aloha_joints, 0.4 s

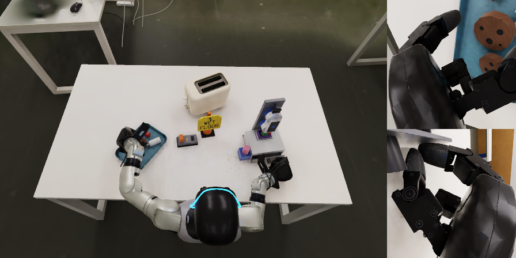R joints 3 -15 -14 -3 -39 47 -21, 295 -344 17, 63 -11 -77, 38 -82 43, 0, tips 7 83 126, 6 90 122, -40 45 61. L joints -40 59 -35 25 -28 51 7, 385 312 79, 36 -46 -82, -72 -69 7, 76, tips -9 -40 132, -10 -130 135, -41 -42 56. Camera -120 48 1046, 50 1 -87, 1 -100 0
[-0.701, 1.034, -0.614, 0.431, -0.485, 0.899, 0.114, 0.81, -0.009, -0.040, 0.132, -0.010, -0.130, 0.135, -0.041, -0.042, 0.056, 0.052, -0.262, -0.245, -0.053, -0.681, 0.819, -0.370, 0.00, 0.007, 0.083, 0.126, 0.006, 0.090, 0.122, -0.040, 0.045, 0.061]

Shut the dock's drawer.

[-0.701, 1.034, -0.614, 0.431, -0.485, 0.899, 0.114, 0.85, -0.008, -0.040, 0.132, -0.010, -0.129, 0.135, -0.041, -0.042, 0.056, -0.027, -0.261, -0.231, 0.027, -0.686, 0.820, -0.396, 0.00, 0.007, 0.083, 0.126, 0.006, 0.090, 0.122, -0.040, 0.045, 0.061]
